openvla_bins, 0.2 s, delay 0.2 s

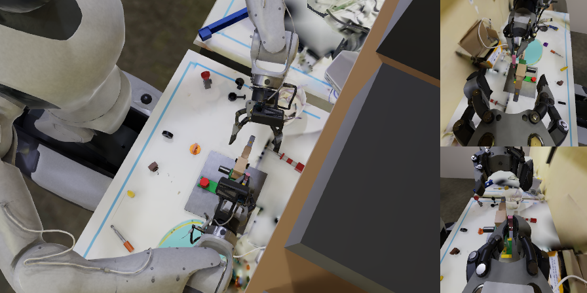R 63 80 967, 38 -77 51, 92 38 -11, 8. L 80 3 966, -17 97 18, -98 -19 6, 99. Camera 1199, 0 -29 -96

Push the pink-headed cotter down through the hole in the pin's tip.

128 128 128 128 128 128 0 128 128 128 128 128 128 211
